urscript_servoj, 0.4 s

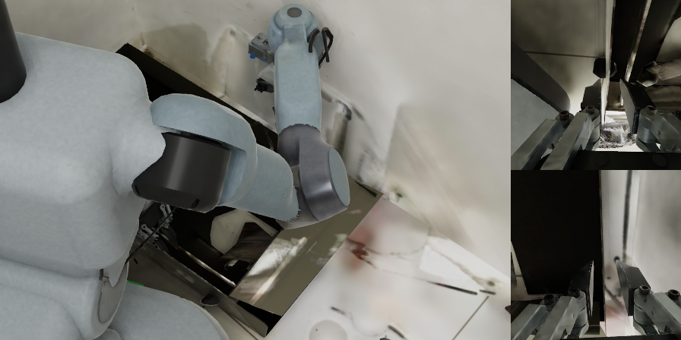R joints -34 71 2 66 -62 -38 -87, 494 -244 125, -2 -6 -100, 93 -37 0, 24. L joints 60 -66 25 -104 -140 -27 -67, 158 -84 129, -18 -45 -87, 93 -37 0, 19. Camera -420 -401 1423, 52 14 -84, 26 -97 0
servoj([-0.5852, 1.2368, 0.0352, 1.1566, -1.0781, -0.6551, -1.5242]) # right
rq_move(196) # right
servoj([1.0506, -1.1601, 0.4298, -1.8125, -2.4511, -0.4727, -1.1738]) # left
rq_move(207) # left

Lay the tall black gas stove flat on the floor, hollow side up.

halt
